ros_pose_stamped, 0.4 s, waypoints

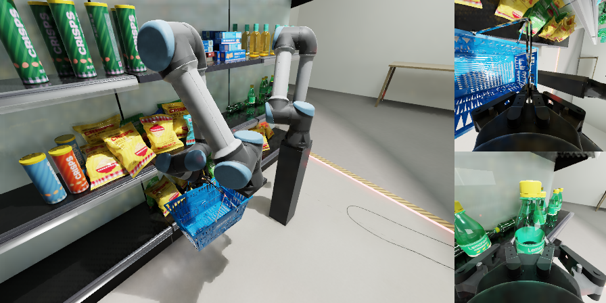R 382 -558 790, 60 -70 -38, -76 -65 0, 55. L 198 302 573, -7 -71 -71, -6 -70 71, 6. Camera -398 804 1207, 58 -63 -51, -74 -68 0
right_pose: {position: {x: 0.3819, y: -0.5580, z: 0.7898}, orientation: {x: 0.755, y: -0.347, z: 0.506, w: 0.231}}
right_gripper: {position: 0.0554}
left_pose: {position: {x: 0.1981, y: 0.3016, z: 0.5734}, orientation: {x: 0.923, y: -0.039, z: -0.019, w: 0.383}}
left_gripper: {position: 0.0060}

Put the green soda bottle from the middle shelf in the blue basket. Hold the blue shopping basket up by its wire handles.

right_pose: {position: {x: 0.3758, y: -0.4239, z: 0.7542}, orientation: {x: 0.823, y: -0.408, z: 0.343, w: 0.196}}
right_gripper: {position: 0.0154}
left_pose: {position: {x: 0.1980, y: 0.3018, z: 0.5734}, orientation: {x: 0.923, y: -0.039, z: -0.019, w: 0.383}}
left_gripper: {position: 0.0003}
